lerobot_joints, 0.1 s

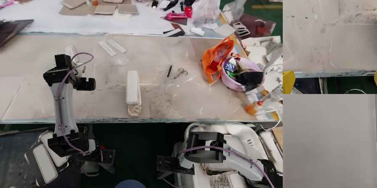R joints -103 83 61 -45 -10 -20, -46 -559 119, 8 -41 -91, -99 -17 -1, 71. L joints 21 76 94 -78 8 13, 279 314 292, 50 5 -86, 10 -99 0, 94. Camera -157 -26 923, 55 4 -83, 11 -99 3
{"right_j1.pos": -102.9, "right_j2.pos": 83.2, "right_j3.pos": 60.7, "right_j4.pos": -44.5, "right_j5.pos": -9.7, "right_j6.pos": -20.4, "right_grip.pos": 76, "left_j1.pos": 21.4, "left_j2.pos": 76.4, "left_j3.pos": 93.7, "left_j4.pos": -77.9, "left_j5.pos": 8.0, "left_j6.pos": 13.2, "left_grip.pos": 99}

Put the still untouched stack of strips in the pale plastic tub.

{"right_j1.pos": -99.5, "right_j2.pos": 82.8, "right_j3.pos": 51.0, "right_j4.pos": -23.9, "right_j5.pos": -8.1, "right_j6.pos": -16.3, "right_grip.pos": 32, "left_j1.pos": 21.4, "left_j2.pos": 76.4, "left_j3.pos": 93.7, "left_j4.pos": -77.9, "left_j5.pos": 8.0, "left_j6.pos": 13.2, "left_grip.pos": 100}
